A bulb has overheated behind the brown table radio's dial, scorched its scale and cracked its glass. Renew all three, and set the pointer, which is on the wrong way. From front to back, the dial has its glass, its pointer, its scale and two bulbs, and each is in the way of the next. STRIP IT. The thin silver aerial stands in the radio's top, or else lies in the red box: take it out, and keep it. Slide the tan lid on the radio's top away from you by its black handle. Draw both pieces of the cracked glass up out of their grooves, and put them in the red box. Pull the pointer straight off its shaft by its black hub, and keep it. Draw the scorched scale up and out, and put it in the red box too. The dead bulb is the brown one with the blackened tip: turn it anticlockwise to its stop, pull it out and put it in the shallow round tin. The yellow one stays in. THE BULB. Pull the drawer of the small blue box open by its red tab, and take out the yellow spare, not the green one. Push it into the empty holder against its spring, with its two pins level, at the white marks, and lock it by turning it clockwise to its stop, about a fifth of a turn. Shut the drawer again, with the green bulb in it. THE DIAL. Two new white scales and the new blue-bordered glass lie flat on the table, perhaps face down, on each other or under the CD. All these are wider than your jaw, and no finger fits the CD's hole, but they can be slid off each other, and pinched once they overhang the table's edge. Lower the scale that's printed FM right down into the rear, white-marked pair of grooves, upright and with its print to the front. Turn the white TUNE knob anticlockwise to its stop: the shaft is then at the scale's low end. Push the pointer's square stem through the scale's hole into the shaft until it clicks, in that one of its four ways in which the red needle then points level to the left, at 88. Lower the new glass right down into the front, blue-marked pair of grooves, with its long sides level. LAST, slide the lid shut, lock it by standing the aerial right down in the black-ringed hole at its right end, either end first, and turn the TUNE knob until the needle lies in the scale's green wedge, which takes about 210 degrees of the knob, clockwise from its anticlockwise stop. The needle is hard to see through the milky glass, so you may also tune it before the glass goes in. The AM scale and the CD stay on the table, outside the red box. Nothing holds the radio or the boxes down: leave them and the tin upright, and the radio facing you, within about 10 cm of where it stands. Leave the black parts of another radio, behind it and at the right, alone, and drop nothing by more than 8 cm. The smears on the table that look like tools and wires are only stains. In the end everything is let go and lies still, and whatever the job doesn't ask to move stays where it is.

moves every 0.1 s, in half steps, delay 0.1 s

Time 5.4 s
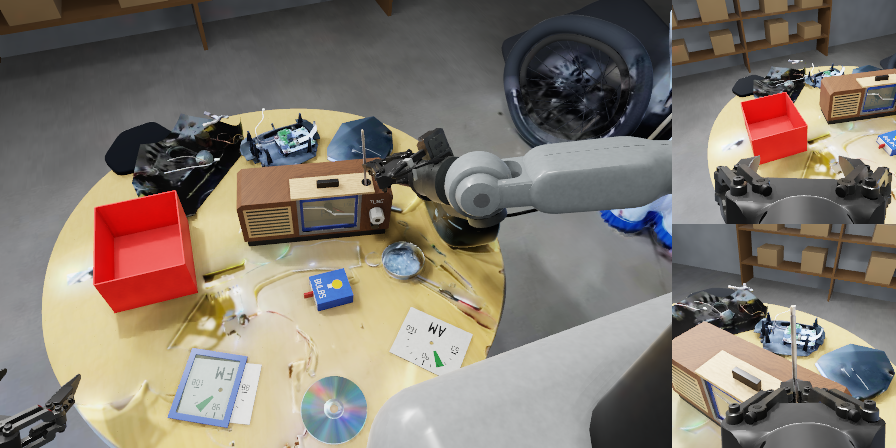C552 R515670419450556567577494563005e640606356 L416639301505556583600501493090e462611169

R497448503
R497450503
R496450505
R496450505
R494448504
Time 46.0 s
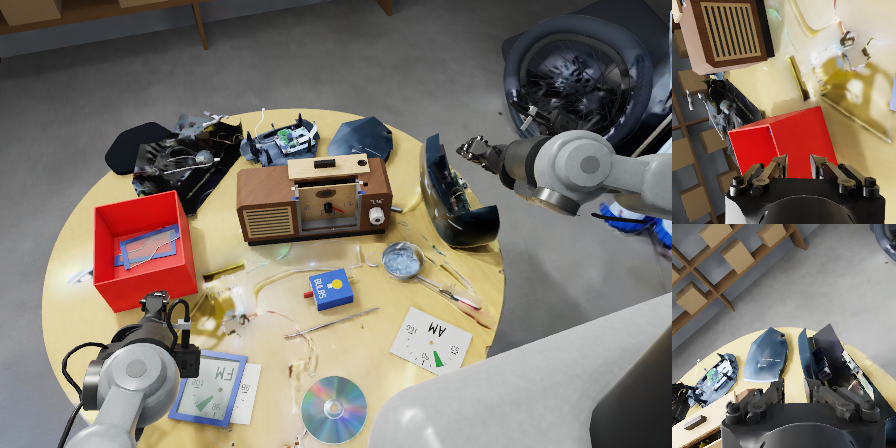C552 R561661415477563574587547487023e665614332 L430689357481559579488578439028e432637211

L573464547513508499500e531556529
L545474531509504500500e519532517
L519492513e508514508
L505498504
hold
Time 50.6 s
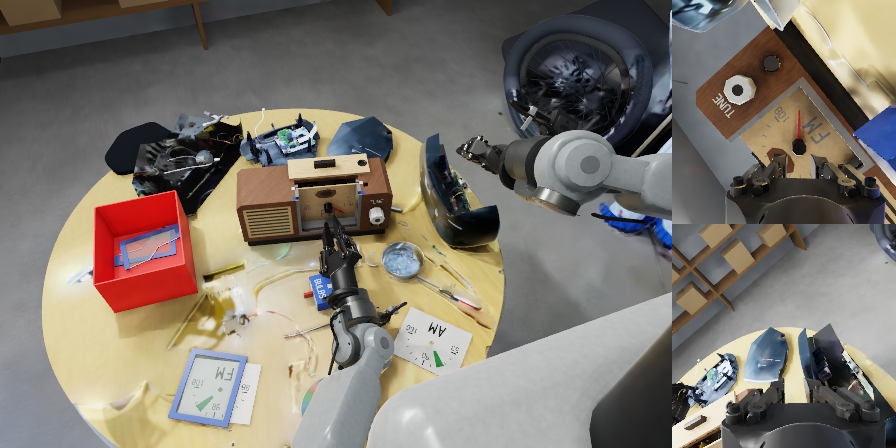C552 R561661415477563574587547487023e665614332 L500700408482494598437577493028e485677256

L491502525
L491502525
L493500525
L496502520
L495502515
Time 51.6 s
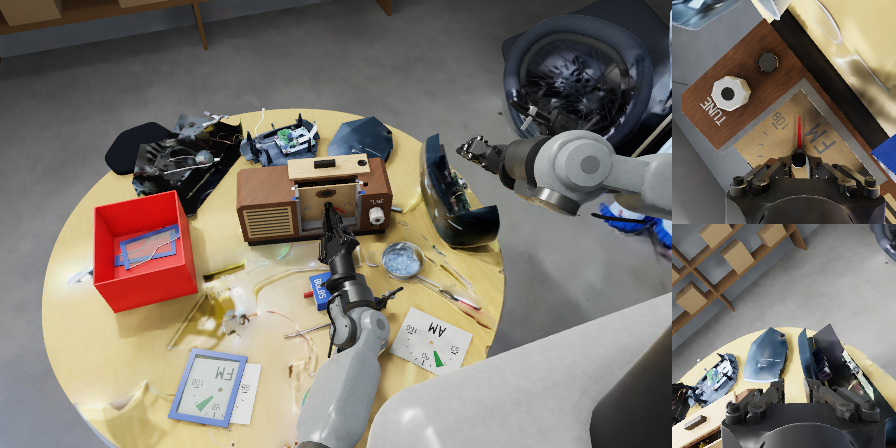C552 R561661415477563574587547487023e665614332 L499700415482494598437577493017e488677261

L495500502
L499500493
L499500487
L500500480
L500500480e508504477
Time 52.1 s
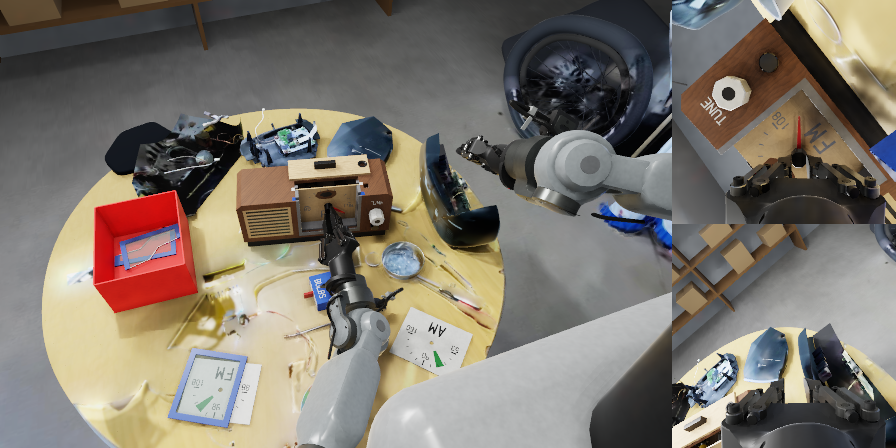C552 R561661415477563574587547487024e665614332 L499700413482495598438578493017e488677260

L498500484e509504480
L498500490
L500500491
L500500489
L499500487
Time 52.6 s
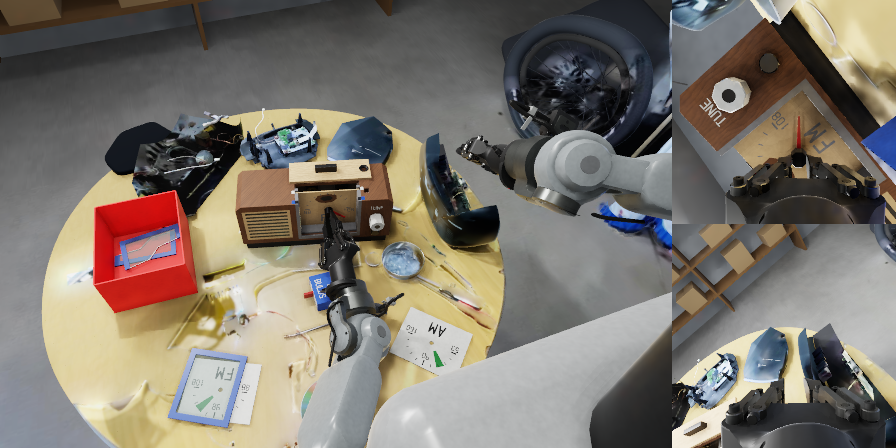C552 R561661415477563574587547487024e665614332 L499700411482495598438578493017e489678257

L499500487
L500500491
L501500494
L500500496
L500500496
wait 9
L498500490499500497490e491500490
L496500470497504488490e471498467
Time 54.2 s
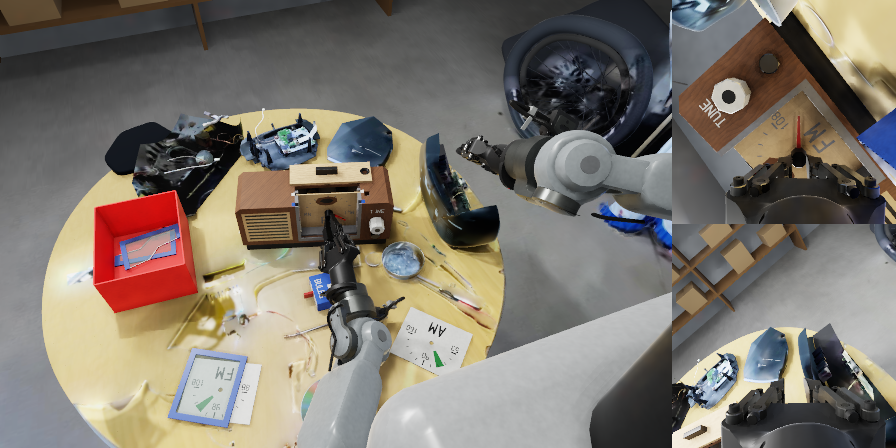C552 R561661415477563574587547487024e665614332 L499700409482495598438578493017e486678253

L501498444494510473490e445496441
L512496422492516464490e429488423
L533492414488520462490e426482419
L549490419488520467490e437480431
L552490442493516477490e461484454
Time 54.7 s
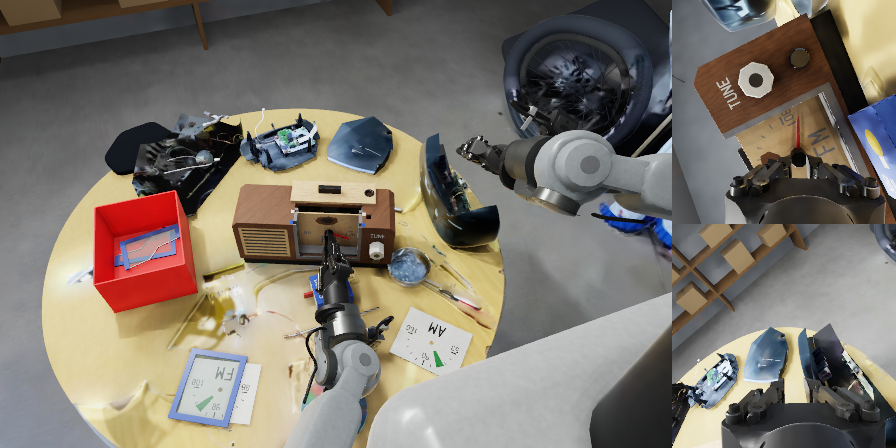C552 R561661415477563574587547487024e665614332 L500700392493507599462592490018e474675241

L538492473498510490490e485494480
L522492494502506496490
L513492499
L513492499
L513492499
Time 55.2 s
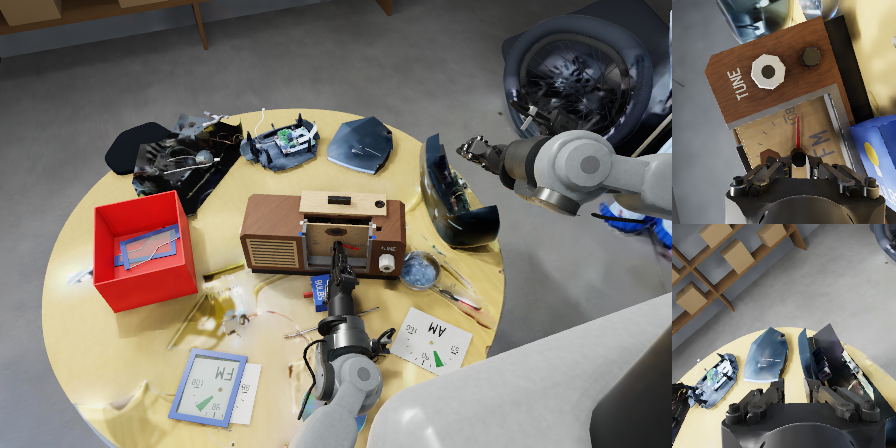C552 R561661415477563574587547487024e665614332 L504700388496509599466594490018e470674236

L513494499
L513494499
L511494500
L511494500
L511494500
L510494502
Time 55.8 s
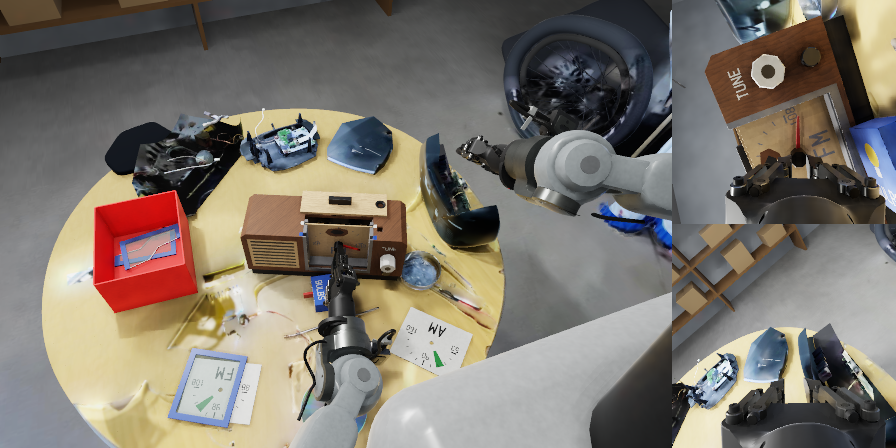C552 R561661415477563574587547487024e665614332 L504700388497509600466594490018e470674236

L508494501
L505494502
L504494502
L504496502
L504496502
L504494502
L504494502
L504496502
L504496502
L504494502
L504494502
L501494503e499500502
L497492503500500496490e495498502
L491490505500500491490e490496502
L483486508499500487490e486496502
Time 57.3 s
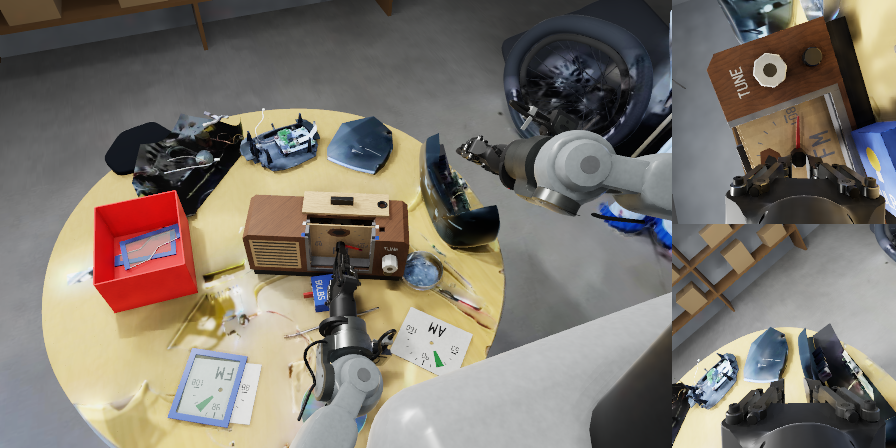C552 R561661415477563574587547487024e665614332 L505700388498510599470595490018e469673236

L474482508501498483490e481494503
L465474511503496479490e479492504
L454466515502494475490e474490504
L444458519503492473490e469488506
L436446522506492472490e466486507
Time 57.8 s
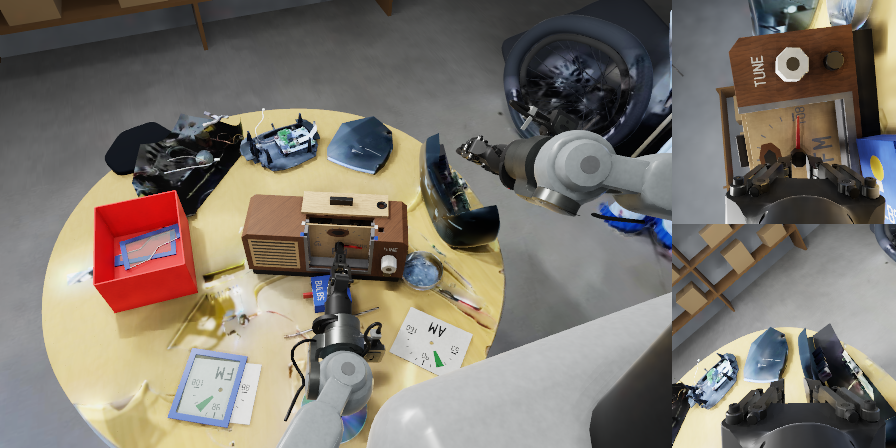C552 R561661415477563574587547487024e665614332 L503699388502514599492599486018e464671235

L430434524509490469490e464486506
L431422527513490466490e466484509
L434414526513492464490e464484508
L436404526515492465490e464482508
L435394528516490463490e463480510
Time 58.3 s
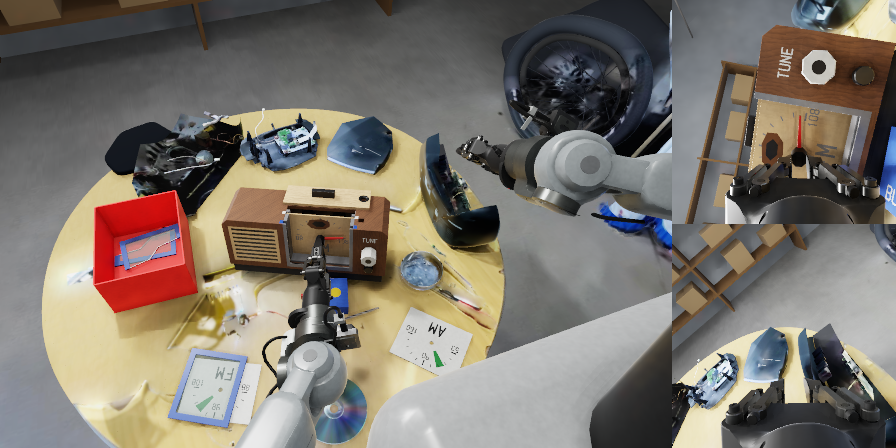C552 R561661415477563574587547487024e665614332 L492692389502514599526595486018e456667235

L436394526516490463490e463480510
L438396521516492463490e464478508
L441396520516492463490e464478506
L446394518516492463490e468478508
L451392518516492463490e469478506
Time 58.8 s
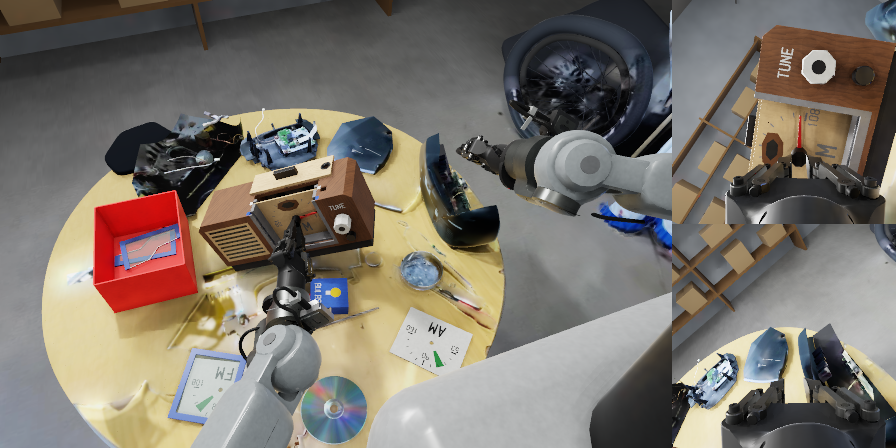C552 R561661415477563574587547487024e665614332 L481680391499511599560580492018e447662235

L456392516517494466490e471480507
L459392515518494469490e473480506
L459396513517494470490e475480507
L460400511518494475490e475482507
L465404511516494479490e480484506
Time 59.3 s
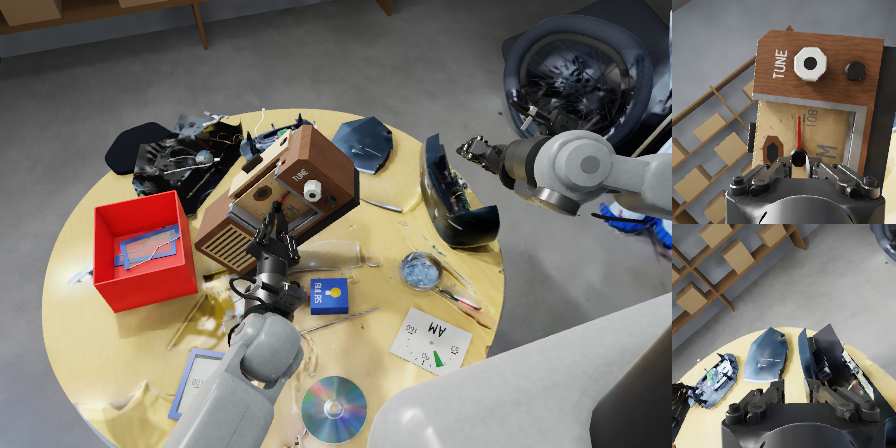C552 R561661415477563574587547487024e665614332 L473670391496509600581559498018e441658235

L468408512515494480490e483486508
L473414512515496485490e485488509
L477420512516496489490e488490508
L479426513515498496490e492494508
L484430512515498500490e495496507
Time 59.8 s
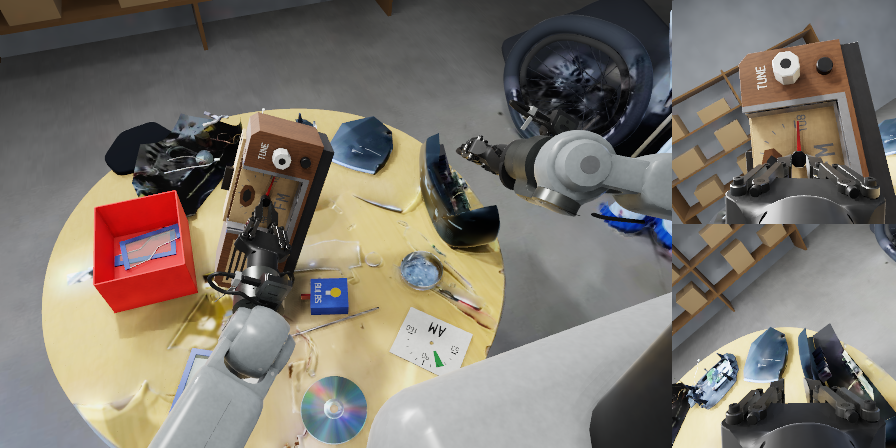C552 R561661415477563574587547487024e665614332 L470666390494510599588547501018e438655235

L485430513517498501490
L485430513516498503490
L488432512514500502490
L488434512514498502490
L487434514514498502490
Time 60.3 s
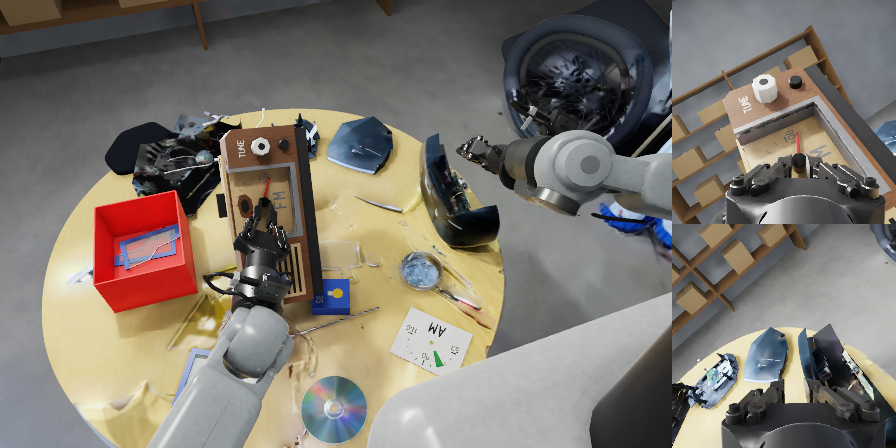C552 R561661415477563574587547487024e665614332 L470665390494509599588547501018e438655235

L487434514514498502490
L487434514514498502490
L487434514514498502490
L488434512514500502490
L486434511514500502490
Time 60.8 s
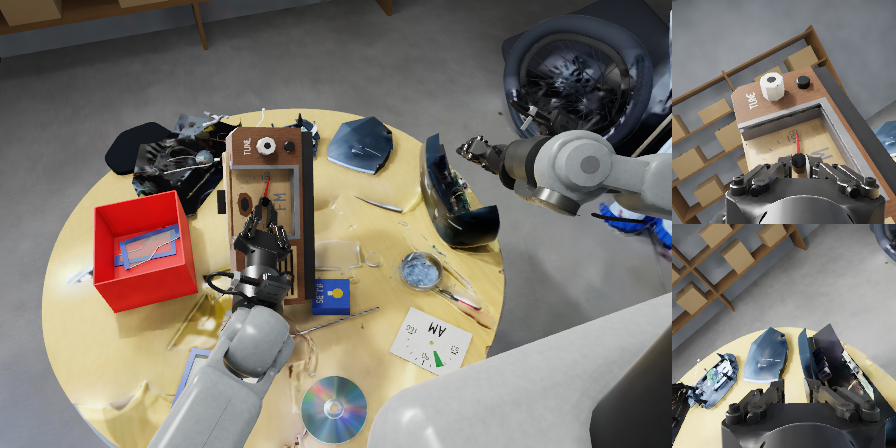C552 R561661415477563574587547487024e665614332 L470665390494509599588547501018e438655235

L485434513514498502490
L487434514514498502490
L487434514514498502490
L500500500500500500490
hold
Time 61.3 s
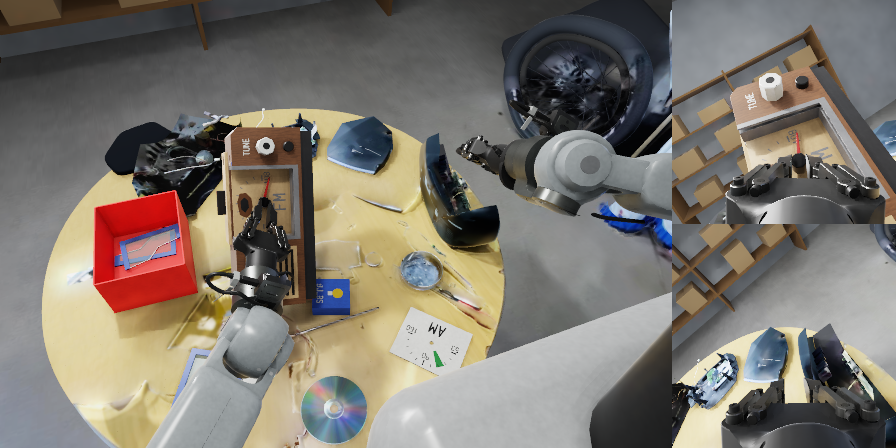C552 R561661415477563574587547487024e665614332 L470666390494510599588547500018e438655235

L497486503
L489458510509498500490
L488484508
L492504503
L492506503
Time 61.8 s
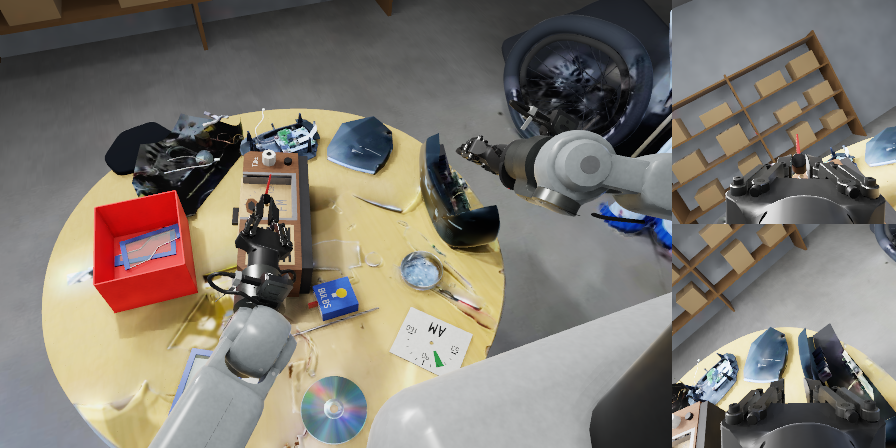C552 R561661415477563574587547487024e665614332 L471663390494507600588547502018e438655235

L490506502
L490506502
L490506502
L490512502497502501490e490490502
L490526502493506497490e469470506
L483548499487510494490e445446511
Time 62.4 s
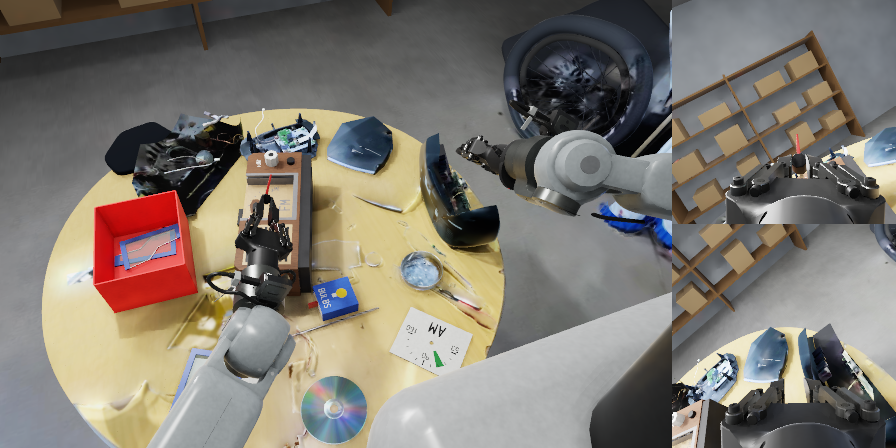C552 R561661415477563574587547487024e665614332 L471665390497509600589545499018e435651235

L462562492482508492490e432422511
L427572481478502490490e428406505
L398566473480496491490e434400497
L379558467481490494490e448406490
L384542466485486495490e462422488
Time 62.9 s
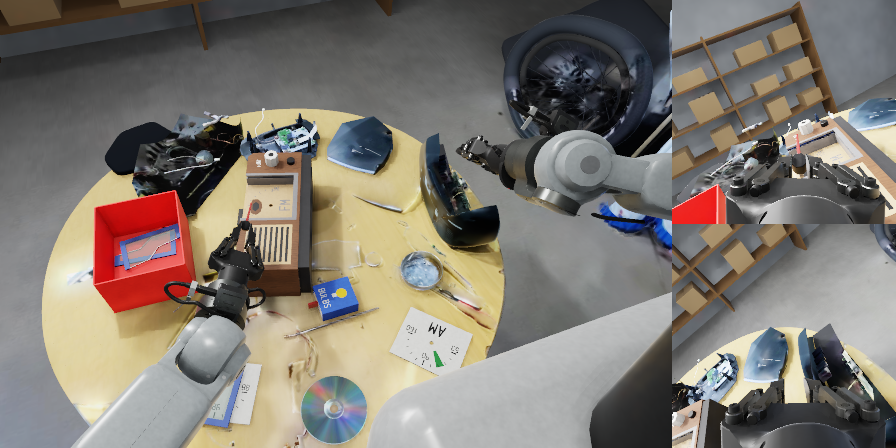C552 R561661415477563574587547487024e665614332 L454681385499525597594534492018e421633236

L418524477490490498490e478450490
L463510490496496500490e491478496
L487502499
L493500501
L493500501
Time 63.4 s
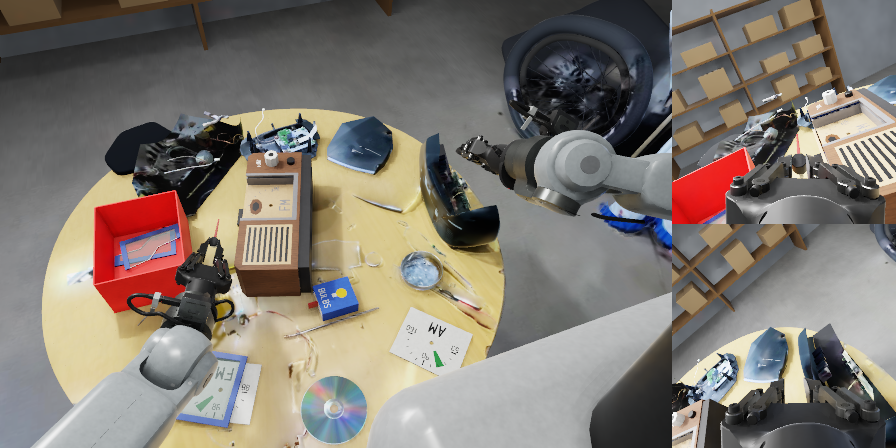C552 R561661415477563574587547487024e665614332 L444684382495529596594533495018e417625235

L493500501
L495500502
L496500500
L496500500
L496500500
L496500500
L496500500
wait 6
L501516494499498493490e499500502
L504558480493494477490e500500504
L502604460486490463490e499500508
L497624446484484458490e498500510
L489612445485482465490e500500511
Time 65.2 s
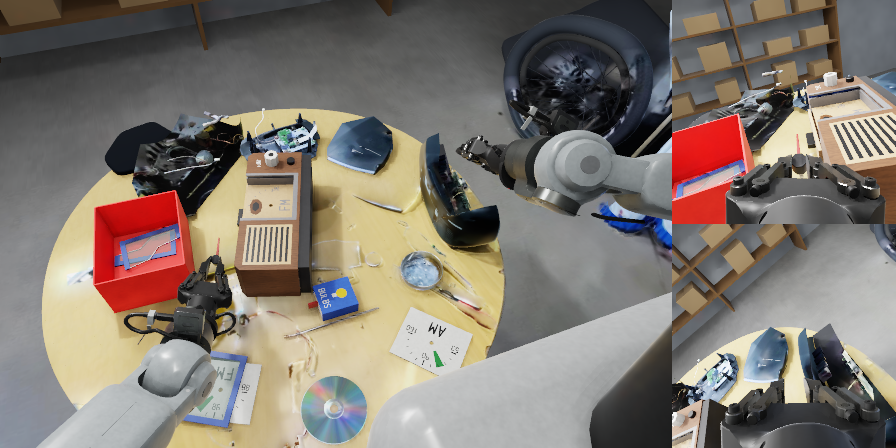C552 R561661415477563574587547487024e665614332 L443700375496537593600509501018e417624236

L489578460490486478490e499502508
L495534482497494492490e500502504
L503508499
L504500502
hold
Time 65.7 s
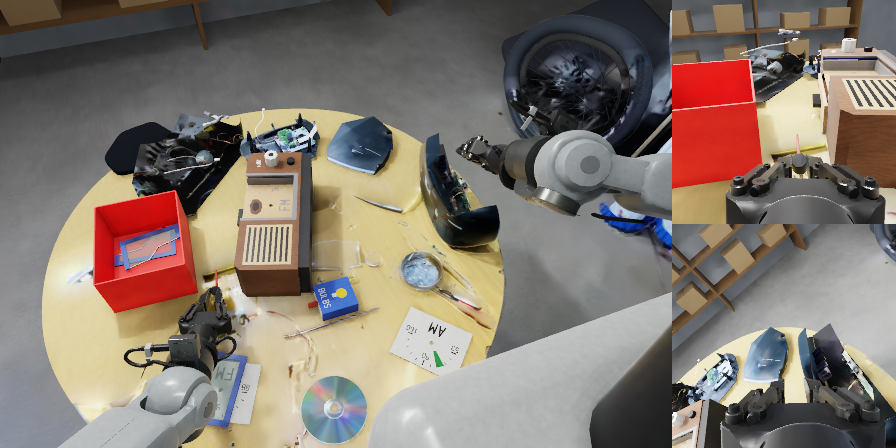C552 R561661415477563574587547487024e665614332 L442709370494541591600500507018e417624237

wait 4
L502508495500500500507
L503514488
L504520482
L502522481
L502518481
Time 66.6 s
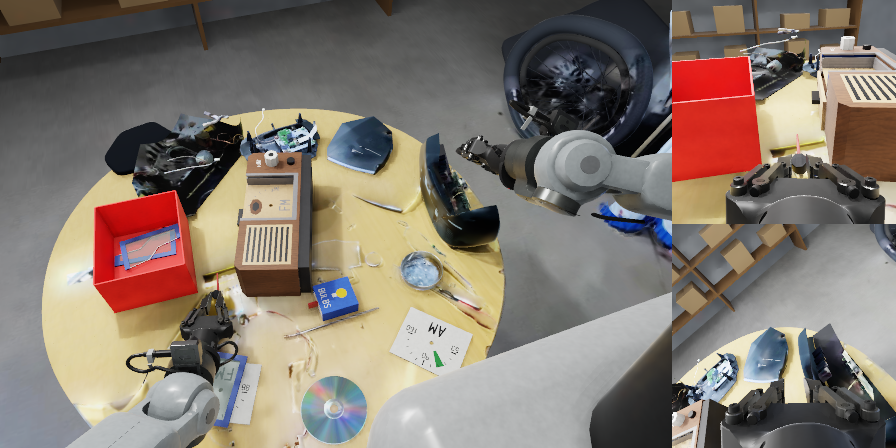C552 R561661415477563574587547487024e665614332 L442712368494541591600500507018e417625237

L500514480
L501510478
L500510476
L502512475
L502516475
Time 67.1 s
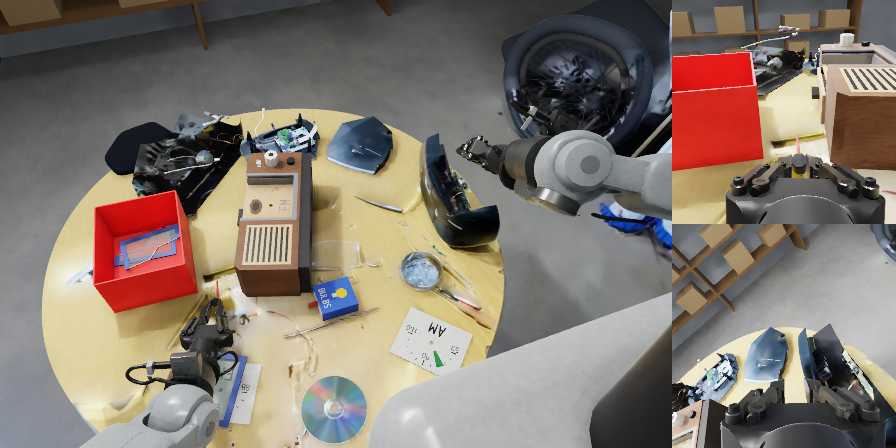C552 R561661415477563574587547487024e665614332 L442713365493540592600500507018e417624235

L502518475
L503522473
L502524470
L502528470
L501528472494500499500
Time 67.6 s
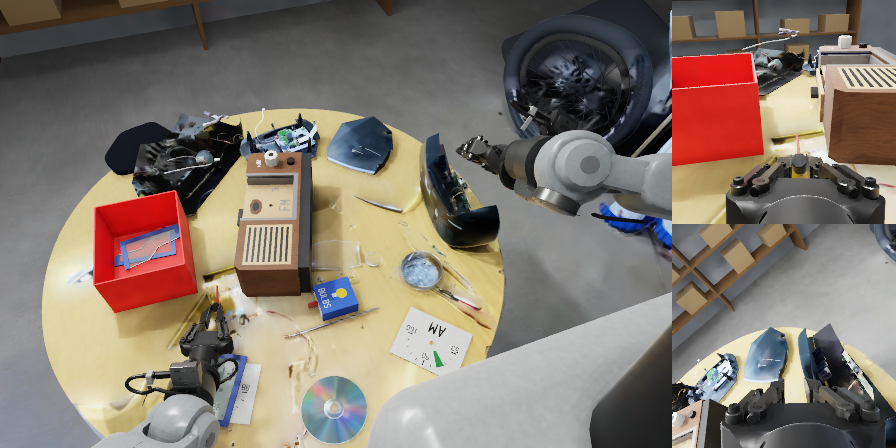C552 R561661415477563574587547487024e665614332 L443713362494538592600500507018e417624234

L502530475494500499500
L502534475494500499500
L502536475493500501500
L502538475491500500500
L502538475492500499500
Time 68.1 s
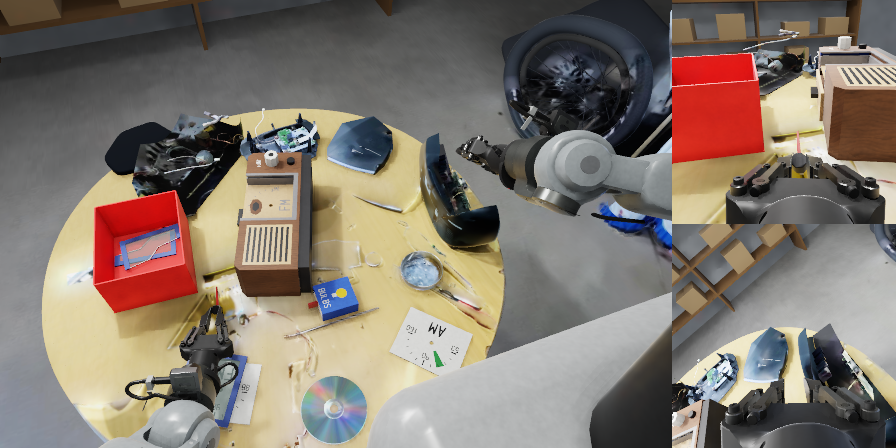C552 R561661415477563574587547487024e665614332 L443713361493537593600500507018e417624234

L501542474492500499500
L501544472491500500500
L502544470489500500500
L504544471489500500500
L503542473489500500500
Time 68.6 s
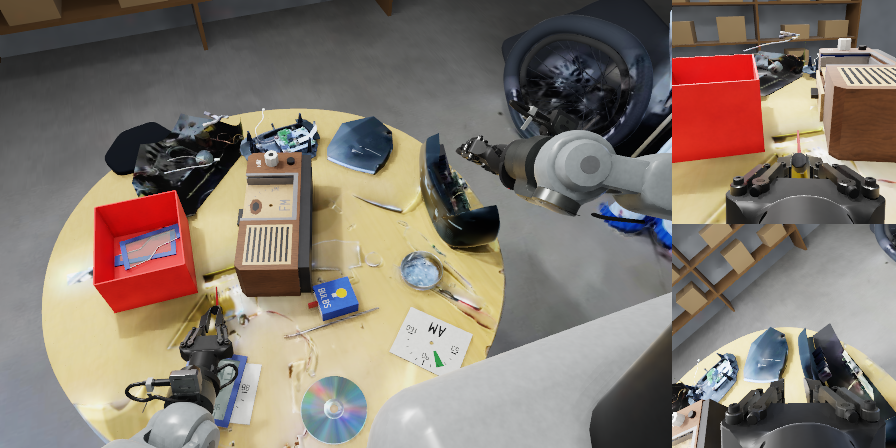C552 R561661415477563574587547487024e665614332 L443714361494536593600499507018e417624234

L503542473489500500500
L503542473489500500500
L503542473489500500500
L503540473489500500500
L503540473489500500500
L503540473489500500500
L503538473489500500500
L503538473489500500500
L502538475489500500500
L502536475489500500500
L502534477491500500500
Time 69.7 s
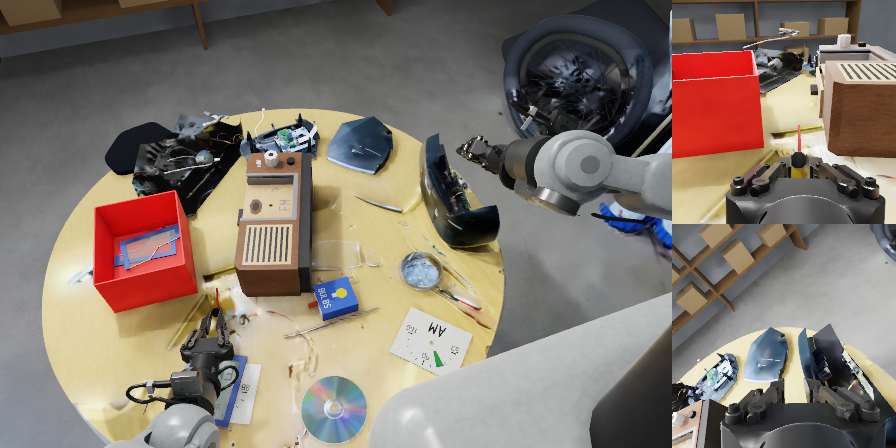C552 R561661415477563574587547487024e665614332 L443715360494537593600499507019e417624234

L500530480491500500500
L498520486
L498514490
L497510492
L497510492
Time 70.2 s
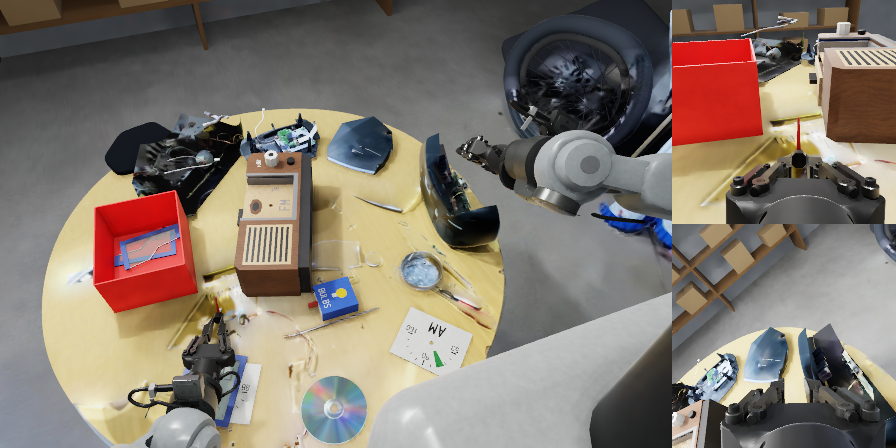C552 R561661415477563574587547487024e665614332 L443718358494540591600500507018e417625234

L497510492
L497510492
L497510492
L497510492
L499508493
L498506495
L498506495
L500504496
L500504496
L500504496
L499504497
L499504497
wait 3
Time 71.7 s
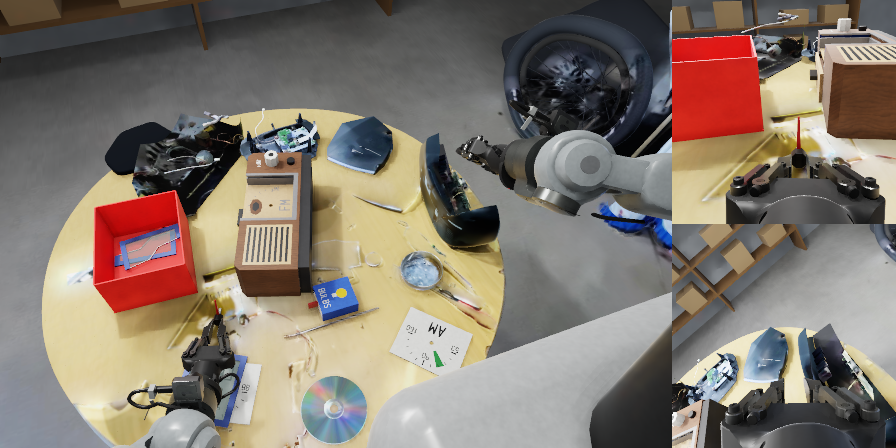C552 R561661415477563574587547487024e665614332 L443719358494541591600500507018e417625233

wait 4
L500500500500500500535
L500500500500500500535
L501494503503500499526
L501490507504500500508
L500494504
